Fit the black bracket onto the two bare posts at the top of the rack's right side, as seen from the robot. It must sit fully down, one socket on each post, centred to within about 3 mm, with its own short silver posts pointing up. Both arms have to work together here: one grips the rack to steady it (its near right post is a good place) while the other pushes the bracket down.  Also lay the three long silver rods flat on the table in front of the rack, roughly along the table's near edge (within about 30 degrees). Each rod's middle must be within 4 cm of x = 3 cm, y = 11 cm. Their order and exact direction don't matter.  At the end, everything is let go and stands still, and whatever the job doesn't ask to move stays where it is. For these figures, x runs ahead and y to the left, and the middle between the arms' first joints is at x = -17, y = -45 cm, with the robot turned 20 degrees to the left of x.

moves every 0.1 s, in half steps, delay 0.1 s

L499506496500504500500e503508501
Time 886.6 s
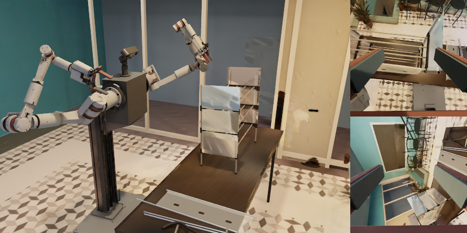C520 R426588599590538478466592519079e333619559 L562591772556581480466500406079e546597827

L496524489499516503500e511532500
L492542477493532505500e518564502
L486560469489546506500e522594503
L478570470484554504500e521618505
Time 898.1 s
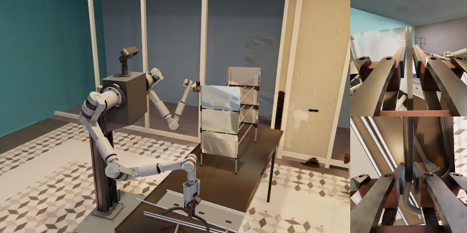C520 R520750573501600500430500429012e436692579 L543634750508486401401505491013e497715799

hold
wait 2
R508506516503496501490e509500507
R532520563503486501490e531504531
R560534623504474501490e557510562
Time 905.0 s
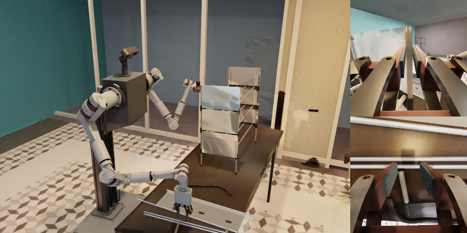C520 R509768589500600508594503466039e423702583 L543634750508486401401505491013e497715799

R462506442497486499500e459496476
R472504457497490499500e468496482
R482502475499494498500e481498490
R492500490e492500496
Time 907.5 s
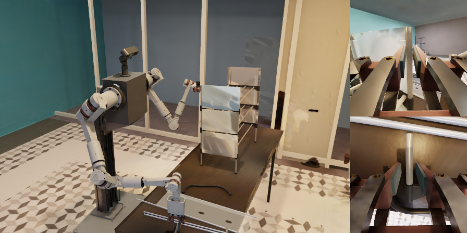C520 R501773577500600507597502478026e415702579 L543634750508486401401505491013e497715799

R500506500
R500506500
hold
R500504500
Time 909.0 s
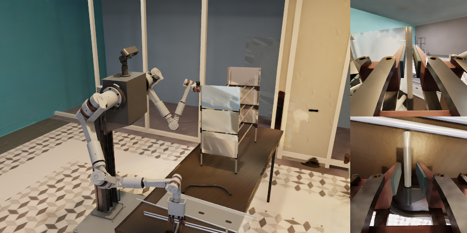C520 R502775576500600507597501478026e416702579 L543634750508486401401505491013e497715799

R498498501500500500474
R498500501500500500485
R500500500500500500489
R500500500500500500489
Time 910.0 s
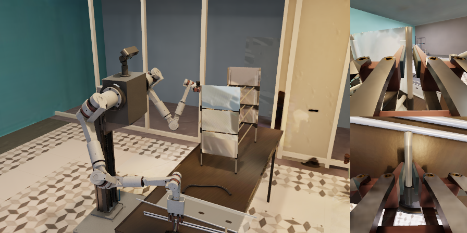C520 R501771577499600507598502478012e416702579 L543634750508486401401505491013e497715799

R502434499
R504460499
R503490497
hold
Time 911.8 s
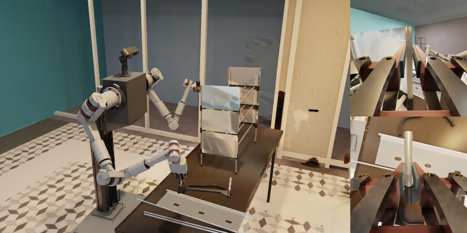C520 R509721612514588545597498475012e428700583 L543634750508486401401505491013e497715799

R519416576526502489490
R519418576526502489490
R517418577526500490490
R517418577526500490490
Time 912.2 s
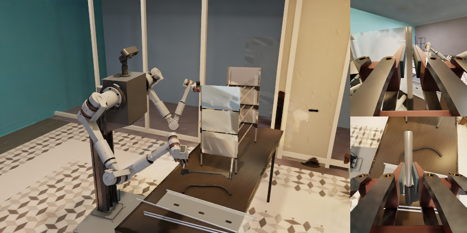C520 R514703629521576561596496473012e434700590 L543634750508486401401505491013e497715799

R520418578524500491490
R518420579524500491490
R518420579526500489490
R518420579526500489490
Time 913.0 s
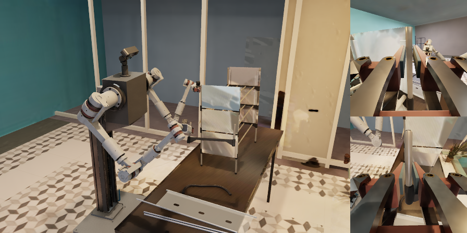C520 R522668663531543585595493469012e448702612 L543634750508486401401505491013e497715799

R515424582526502490490
R516422584526500490490
R516424584526500489490
R516424584526500489490
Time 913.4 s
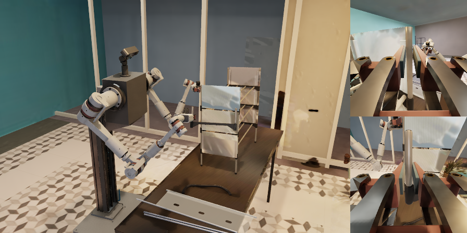C520 R525652678534526590594493467012e451702624 L543634750508486401401505491013e497715799

R516426586524500491490
R516426586524500491490
R515428586526500490490
R515428586526500490490e493504545
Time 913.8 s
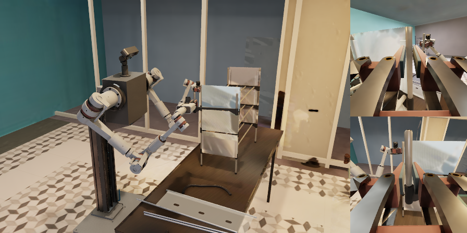C520 R530633698537502593593492464012e453702641 L543634750508486401401505491013e497715799

R513430589526500490490e493504532
R515434588524500491490
R515432593524498491490
R516432590526500490490e496494553
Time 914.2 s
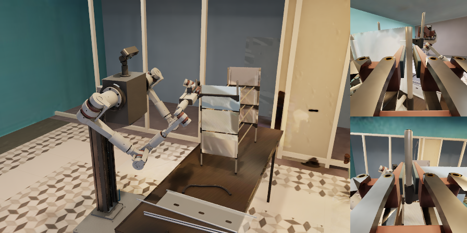C520 R534618717537481591592492461012e452702653 L543634750508486401401505491013e497715799

R514440584519500493490e506490521
R512452581508498497490
R513456570
R510454562e533472492
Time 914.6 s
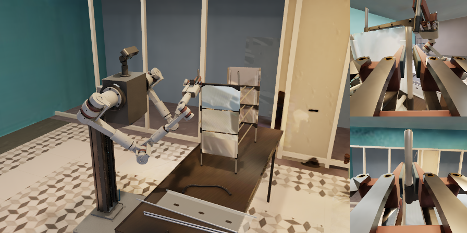C520 R538606734536469588592494460012e454699661 L543634750508486401401505491013e497715799

R507464549e534480471
R507476542
R504490524
R501502508e512500462
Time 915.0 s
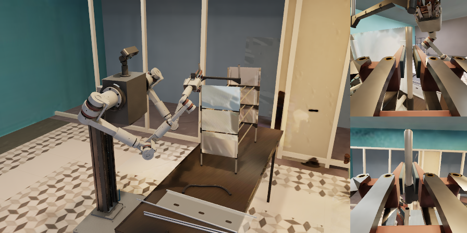C520 R540599744536469588592494461012e459694659 L543634750508486401401505491013e497715799

R501506504e514504444
R503510503
R501508502
R501504502e507500461
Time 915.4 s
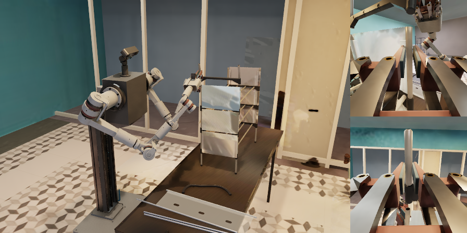C520 R540600745536469588592494461012e461694653 L543634750508486401401505491013e497715799

R503504503e512498451
R503510501
R501508502
R501504504
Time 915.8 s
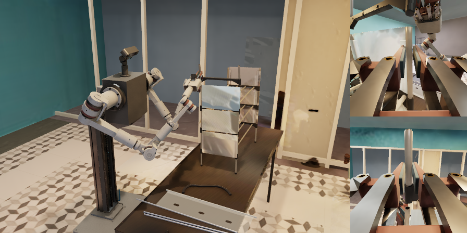C520 R541601745536469588592494461012e462694647 L543634750508486401401505491013e497715799

R501504504e508496469
R501506502e508496463
R501510504
R503504501
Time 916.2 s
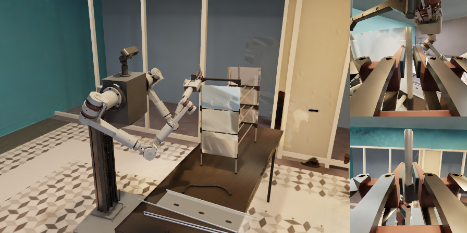C520 R541602746536469588592494461012e463694644 L543634750508486401401505491013e497715799

R501502502
Re502498489
Re502498487
hold
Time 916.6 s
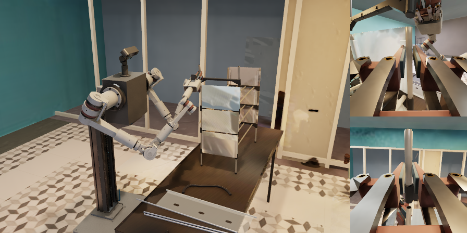C520 R541602746535469588592494461012e463693643 L543634750508486401401505491013e497715799

hold
hold
R500502500502502499490
R500506500
R498508501501502502490
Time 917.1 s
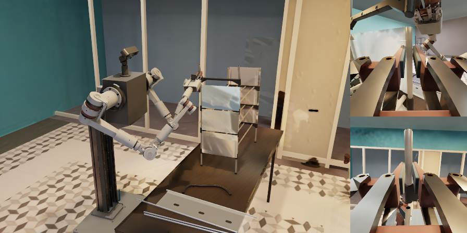C520 R541602746536468588591493460012e463694642 L543634750508486401401505491013e497715799

R500508500e498502482
R500508500e499502479
R503512501
R503512501
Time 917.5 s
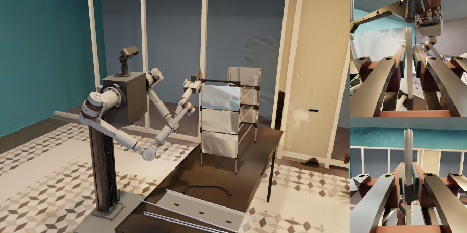C520 R541604746537468587591494459012e463694640 L543634750508486401401505491013e497715799

R502512499
R501508502
R501504504e503498486
R503502503503498501490e507494485
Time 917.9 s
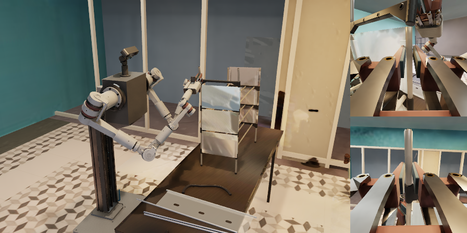C520 R541606747537468587591493459012e462695640 L543634750508486401401505491013e497715799

R504506505
R502504506
R502502506
R503502503500498500490
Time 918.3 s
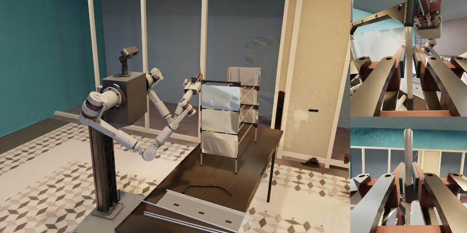C520 R541606747536467587591494460012e463694639 L543634750508486401401505491013e497715799

R503502503
R505502507493502505490
R502502510486502507490e531464461
R501500508483502506490e531460463
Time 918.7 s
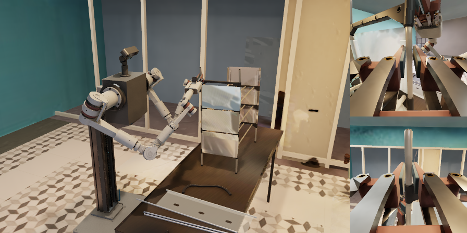C520 R542607748537471588592495460012e465692637 L544634750509486401401505490013e497715799

R505502507483504506490
R505500507483504506490
R503502508483504506490
R501504504492502501490e504496518
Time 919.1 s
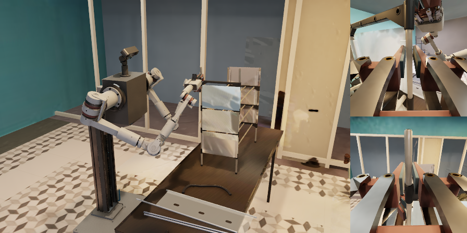C520 R543607750540485591591495459012e471684632 L544634750509486401401505491013e497715799

R500506500e489518529
R500504500
R500506500
R500506500
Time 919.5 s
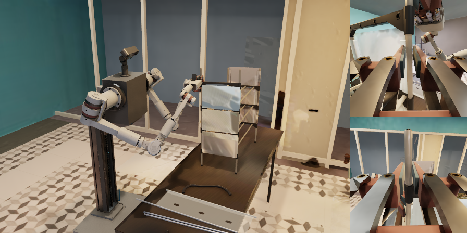C520 R543609751540488591591494459012e471684634 L544634750508486401401505491013e497715799

R498508501e492514518
R500506500e490514521
R500504500
R500506500
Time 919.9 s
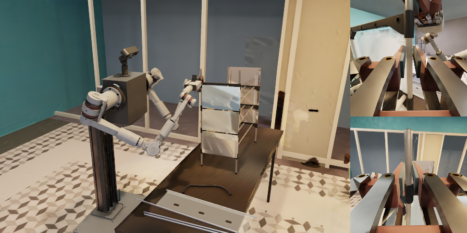C520 R543611751540488591591494459012e470686636 L544634750508486401401505491013e497715799

R500506500
R500506500
R500504500
R500504500
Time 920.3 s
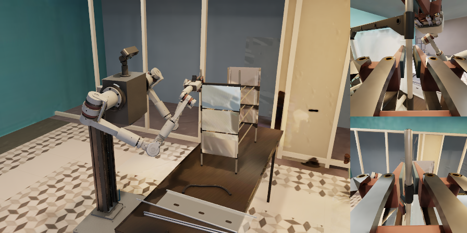C520 R543611751540488591591494459012e469687637 L544634750508486401401505491013e497715799

R500506500
R500508500e493508511
R500506500e493508511
R498504501
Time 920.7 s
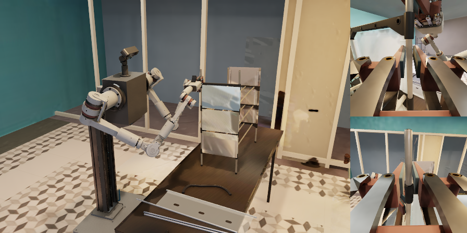C520 R543611750540487591591494459012e468688637 L544634750508486401401505491013e497715799

hold
hold
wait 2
R501500502501500502534
R501498502501500502534
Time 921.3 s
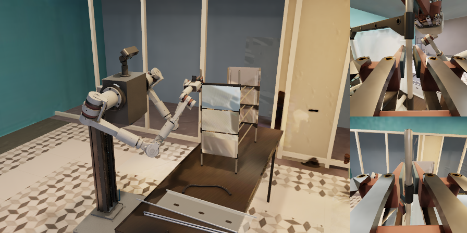C520 R543611750540487591591494459014e468688638 L544634750508486401401505491013e497715799

R500498500500500500528
R500494500500500500509
R495486485501500502534
R487476471501500502534
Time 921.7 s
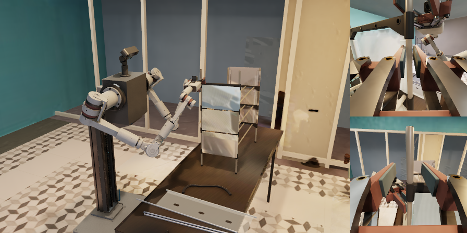C520 R542612750540488591591495459050e468688637 L544634750508486401401505491013e497715799

R482462451500502500523
R477454438500502500506
R478456444e503492484
R483464453e501496496
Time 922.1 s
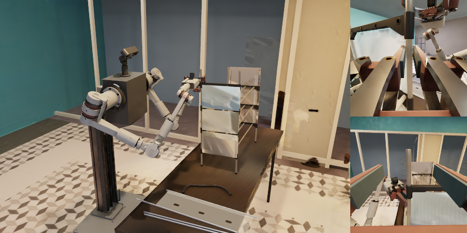C520 R538604740540489591591495459078e470685631 L544634750508486401401505491013e497715799

R490474474
R498492494
hold
hold
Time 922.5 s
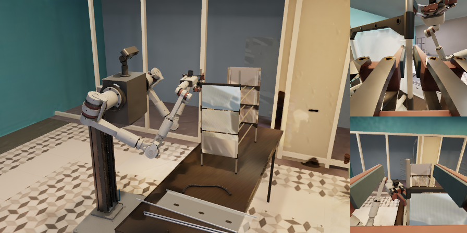C520 R536600735540488591591495459078e470685631 L544634750508486401401505491013e497715799

L500500500500500500539
L501500502500500500539
L501500502500500500532
L500500500500500500513
L499492509
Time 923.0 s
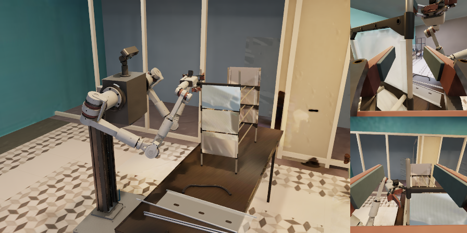C520 R536600735540488591591495459078e470685631 L544634750508486401401505491049e497715799

L499486520
L500476536e522494547
L498468548e531490561
L497474544
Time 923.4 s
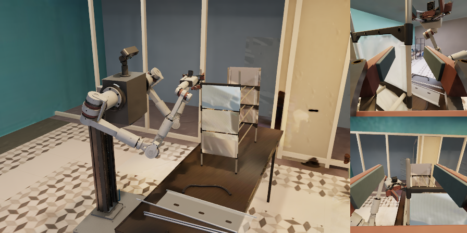C520 R536600735540488591591495459078e470685631 L543630755508486401400505491050e500714805

L500476536
L501486519
L500496506
hold
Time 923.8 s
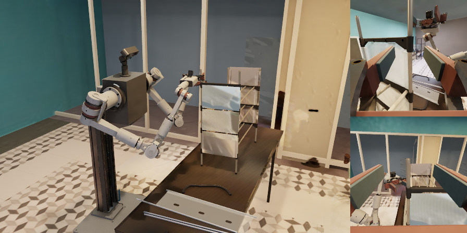C520 R536600735540488591591495459078e470685631 L543626761509486401401505491050e504712811

hold
R509516490499502503500e494508496
R533564462497510514500e476530481
R560630425494522530500e450558461
R573696386490534542500e421580446
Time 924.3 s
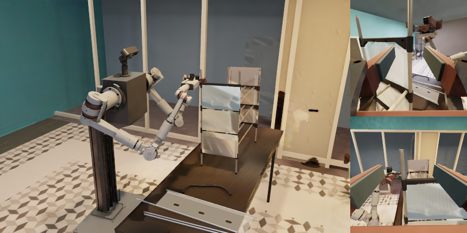C520 R541610730546493588589501454078e465689628 L543626761508486401401505491050e504712811

R569756351488544554500e391594434
R544808318485550563500e358598426
R513686391490528538500e412554458
R481704379489532540500e396550459
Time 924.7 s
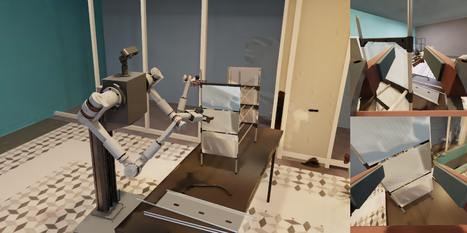C520 R553659702567521571567525430078e446706616 L543626761508486401401505491050e504712811

R444806305482554562500e334564437
R451714365486536543500e382540458
R418692362485536540500e381524460
R350764299476556558500e323520446
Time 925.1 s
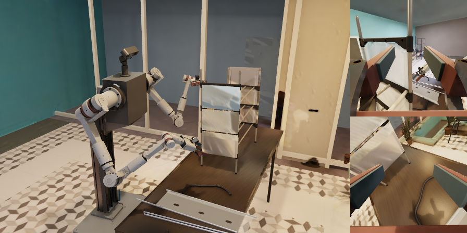C520 R545706673571550549535534413078e421715607 L543626761508486401401505491050e504712811

R387682365483534540500e377510462
R372642378482530532500e384494468
R310674325473548544500e344482457
R365614387483528530500e395484470
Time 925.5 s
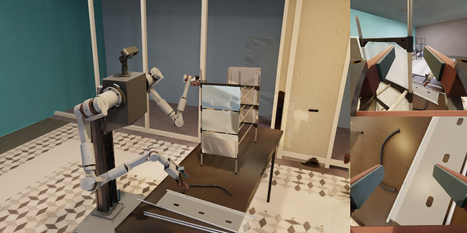C520 R514750635560579513489524403078e391717597 L543626761508486401401505491050e504712811

R379576408482522521500e413478477
R345580380475532526500e396466472
R355564395479526525500e409464474
R415534442488514513500e448476485
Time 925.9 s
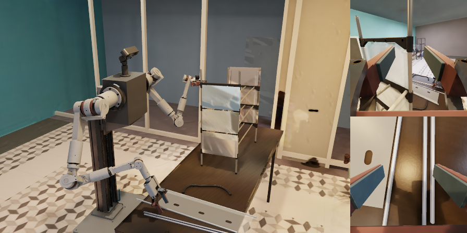C520 R483770611542590488465504406078e368712591 L543626761508486401401505491050e504712811

R469512479495504504500e479490495
R492502496
hold
hold
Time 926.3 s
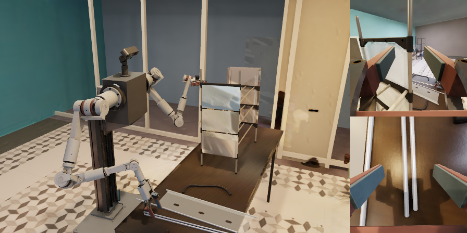C520 R476772606539591483461500408078e363709590 L543626761508486401401505491050e504712811

hold
R502500499500500500465
R506502498500498500465
R506502498500498500475
R503500497500500500494
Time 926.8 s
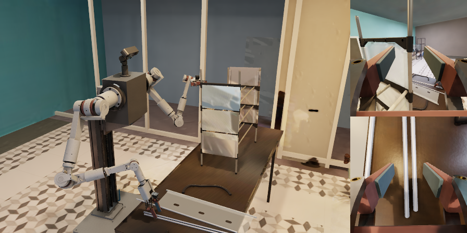C520 R476772606539591484462500407046e363709590 L543626761508486401401505491050e504712811

R504500499
R506500498
R506500498
R503502497
